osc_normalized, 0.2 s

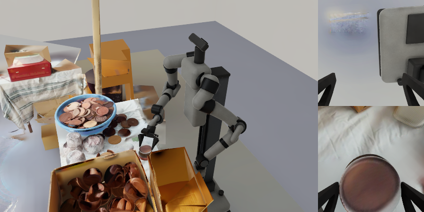R 372 54 59, 45 54 -71, 77 -64 -1, 79. L 122 294 -167, 9 -1 -100, -8 -100 0, 89. Base. Camera 706 1310 1256, -26 -78 -56, -95 32 0

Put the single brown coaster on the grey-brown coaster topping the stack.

[0.006, 0.022, -0.029, 0.001, -0.005, 0.000, -0.64, 0.000, 0.000, 0.000, 0.000, 0.000, 0.000, -0.98, 0.000, 0.000, 0.000]
